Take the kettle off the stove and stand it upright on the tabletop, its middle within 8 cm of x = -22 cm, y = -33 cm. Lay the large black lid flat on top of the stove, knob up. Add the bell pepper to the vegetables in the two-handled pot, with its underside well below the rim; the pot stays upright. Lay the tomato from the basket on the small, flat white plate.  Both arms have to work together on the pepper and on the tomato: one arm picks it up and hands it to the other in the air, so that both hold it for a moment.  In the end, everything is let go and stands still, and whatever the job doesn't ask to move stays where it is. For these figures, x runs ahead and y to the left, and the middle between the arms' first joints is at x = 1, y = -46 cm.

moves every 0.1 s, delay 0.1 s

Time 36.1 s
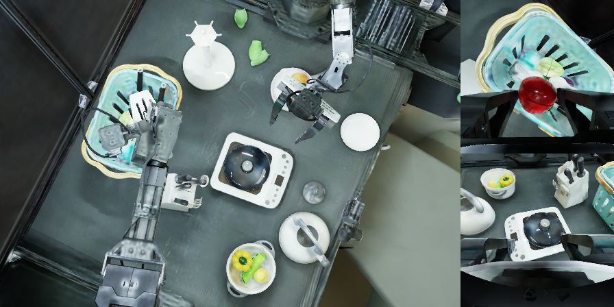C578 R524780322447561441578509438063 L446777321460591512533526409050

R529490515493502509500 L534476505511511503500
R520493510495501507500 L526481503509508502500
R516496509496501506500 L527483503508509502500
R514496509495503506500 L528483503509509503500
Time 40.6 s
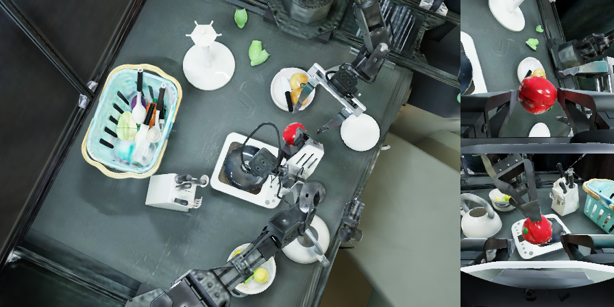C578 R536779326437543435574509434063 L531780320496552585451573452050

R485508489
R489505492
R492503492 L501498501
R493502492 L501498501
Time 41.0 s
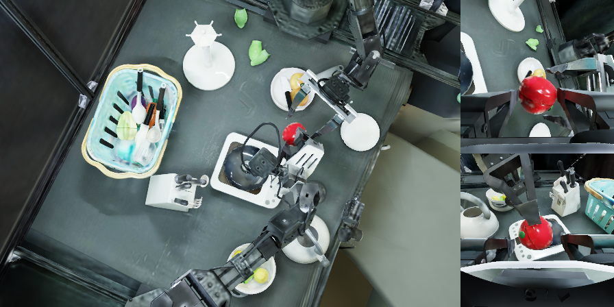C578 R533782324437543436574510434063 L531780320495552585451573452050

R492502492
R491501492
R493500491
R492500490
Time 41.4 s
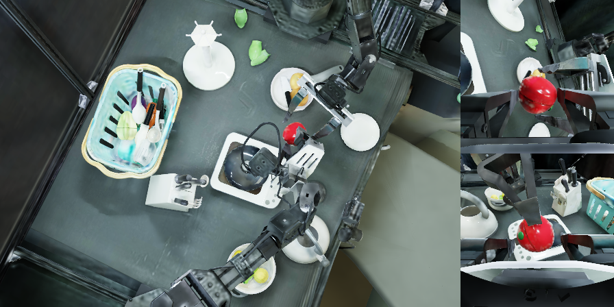C578 R531784322437543436574511434063 L531780320496552585451573453050

R493500491
R495498493
R497497495
R498497496
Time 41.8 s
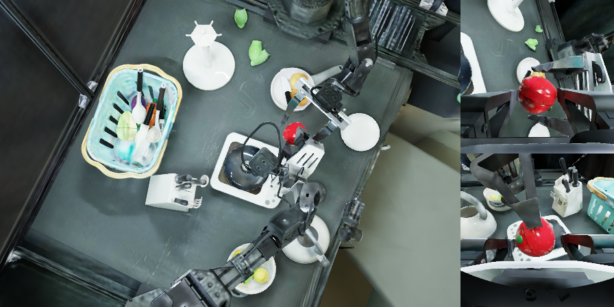C578 R530784321437543436574511434063 L531779321496552585451573453050

R498496496
R498496496499501500460
R498498498500501500460
R498498499500501500460
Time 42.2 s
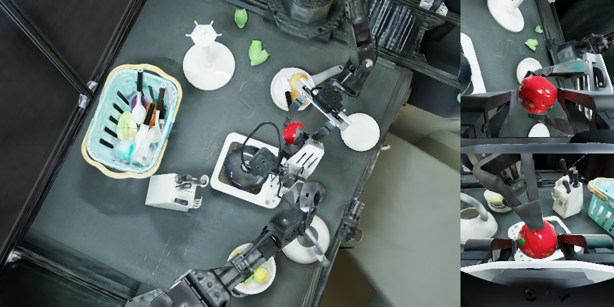C578 R530784320437543436574510434051 L531779321495552585451573453050

R498498499500501500460
R498498499500501501460
R499498499500500501460
R498499500
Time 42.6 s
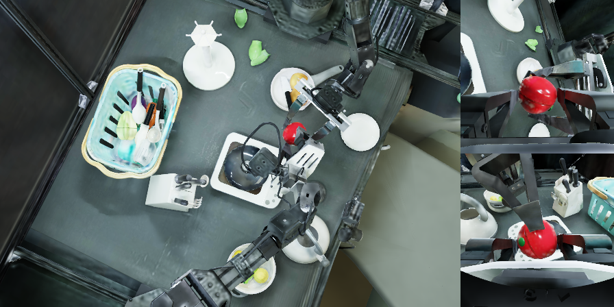C578 R530784320437543436574510433051 L531779320495552585451573453050

hold
R498499500
hold
L500500499500500499514
L500500499500500499514
R506508507500501499490 L500492487500500500509
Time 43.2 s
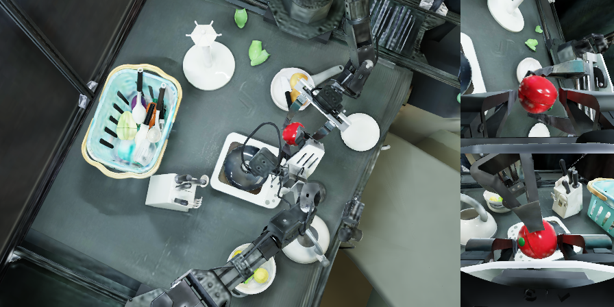C578 R528783320436542436573511433051 L531779321496552585452574453061

R516519514500501497490 L500485475
R529524518502503495490 L505475467
R537526520504505494490 L509468467500500499500
R534522518503505494490 L507472473
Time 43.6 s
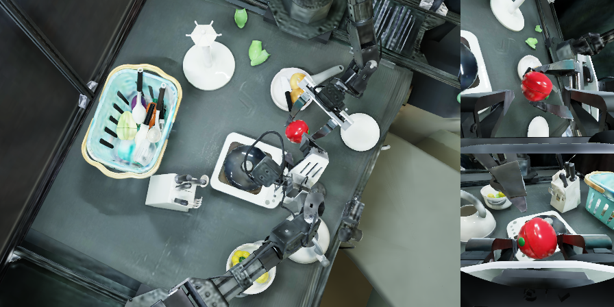C578 R534789324434545440570509429051 L533774312496552585451573452062

R536517513502505493490 L511471480
R537514511502506493490 L517465486
R542513510502507493490 L522460487
R531510508502504494490 L516469490
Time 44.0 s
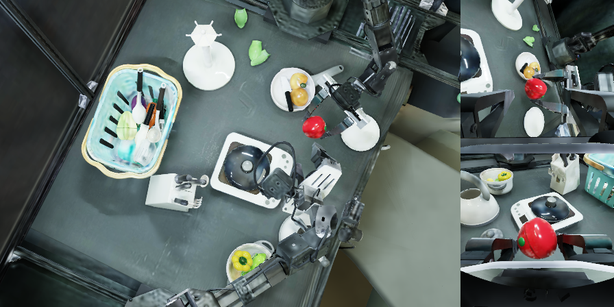C578 R546793327433551446565505424051 L539765306495553585451573452062

R533510507502505494490 L515475493
R536511507502507493490 L517476496
R542511508502507493490 L517477498
R545513508502507493490 L516483498
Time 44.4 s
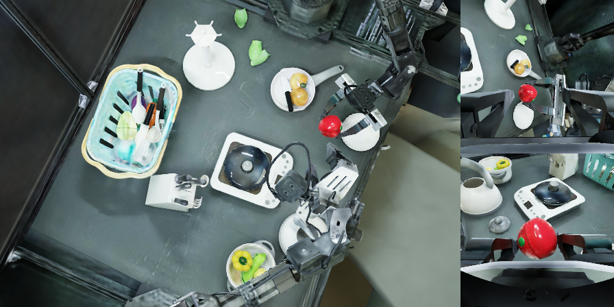C578 R556796328433557452559503420051 L544756305496552585452574452062

R545516508502508492490 L514488499
R543517508502508493490 L511490500
R538520508502508493490 L506494500
R532522507502508493490 L503497499
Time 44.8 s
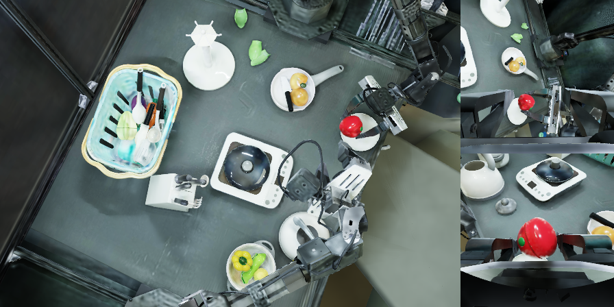C578 R569801330432563461551501414051 L548752305496552585453574452062

R525519506501506494490
R516519506500504496490
R511518505500502497490
R509517505
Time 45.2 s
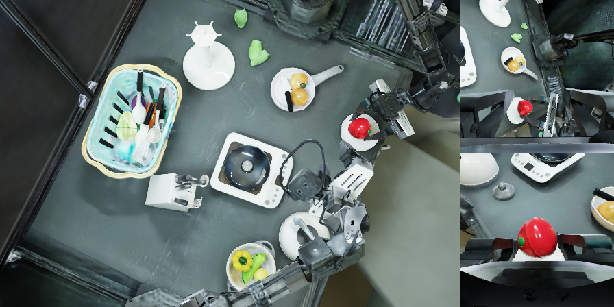C578 R573808330432566466545500411051 L548752305496553585452574452062

R508512504
R507509504
R507509504
R506510505
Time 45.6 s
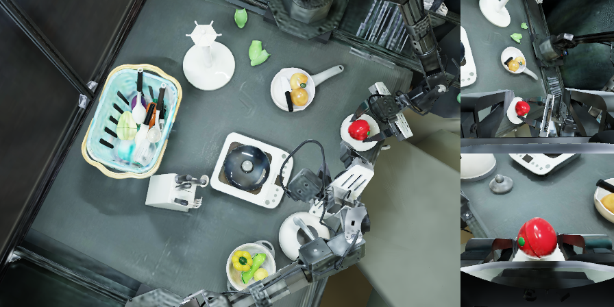C578 R573811330433566467544500410051 L548752305496553585452574452062

R506510504
R506510504
R505510505
R505506505
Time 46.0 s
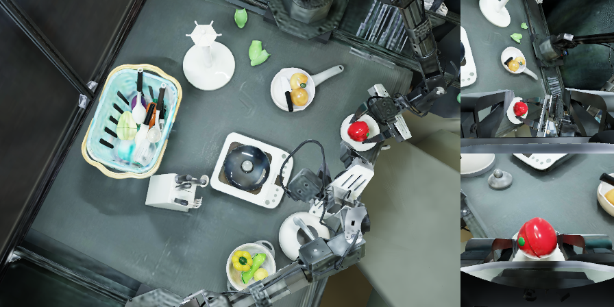C578 R574814330433566467544499410051 L548752305496553585452574452062

R505503505
R505502505
R505502505
R505502505
R504502505
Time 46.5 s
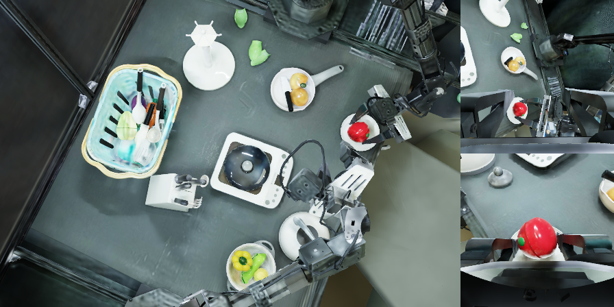C578 R575815330434567466545499410051 L548752305496553585452574452062

R502501505
R501500503
hold
hold
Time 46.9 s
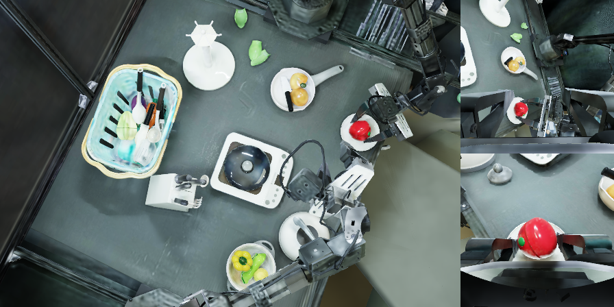C578 R575815331434567466545499411051 L548752305496553585452574452062

hold
hold
R500499500500500500514
R500498499500500500514
R506489502500500500512
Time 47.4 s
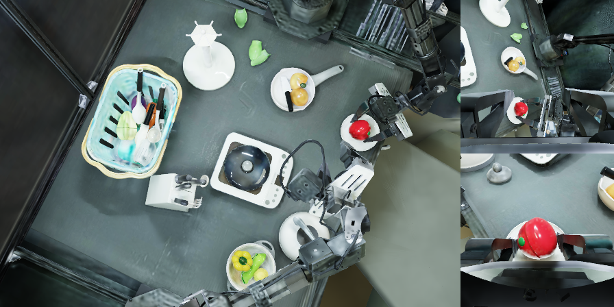C578 R575815331434567466545499411061 L548752305496553585452574452062

R512480505
R518468506
R522462506
R523456504
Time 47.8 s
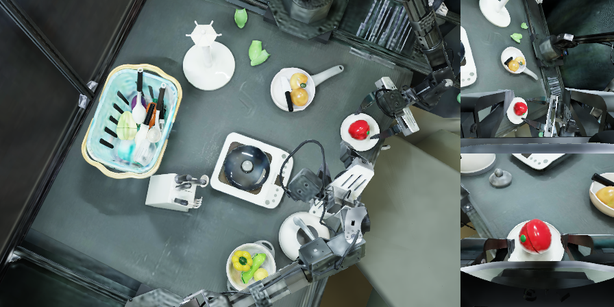C578 R579807334433567467545500411063 L548752305496553585452574452062

R522453503
R515468501
R508483499
R504494497
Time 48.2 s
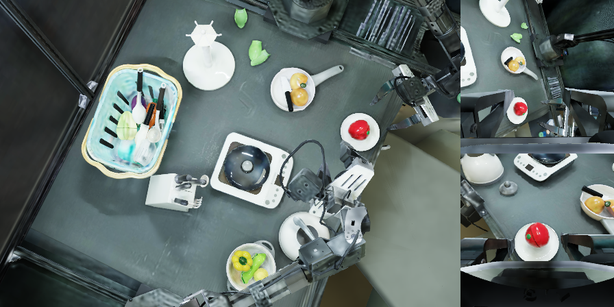C578 R584796336433567467545500411063 L548752305496553585452574452062

R503496497
R503497496
R503497496
R502498497
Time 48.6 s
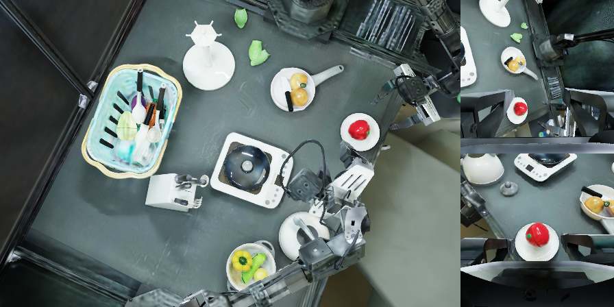C578 R585795336434567466545500411063 L548752305496553585452574452062

hold
hold
hold
hold
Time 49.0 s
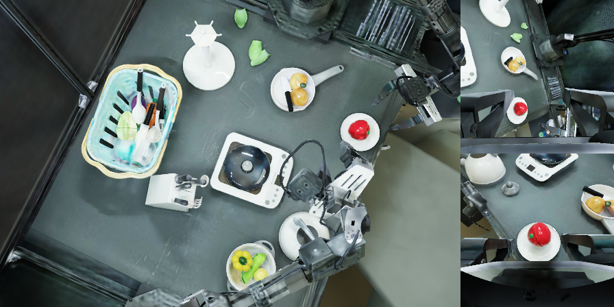C578 R585795335434567466545499411063 L548752305496553585452574452062

hold
hold
hold
hold
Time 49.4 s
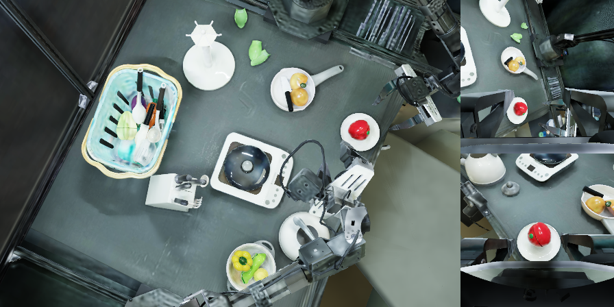C578 R585795335434567466545499411063 L548752305496553585452574452062

hold
hold
hold
hold
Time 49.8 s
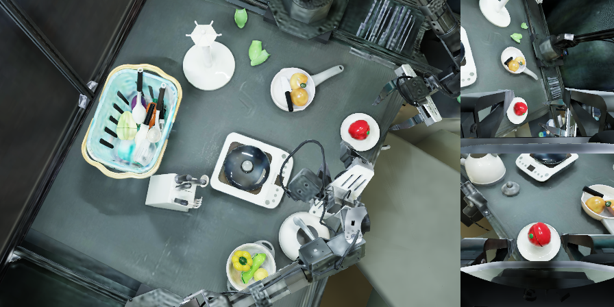C578 R585795335434567466545499411063 L548752305496553585452574452062

hold
hold
hold
hold
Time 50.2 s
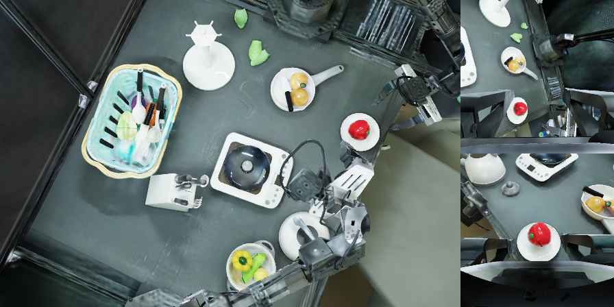C578 R585795335434567466545499411063 L548752305496553585452574452062

done
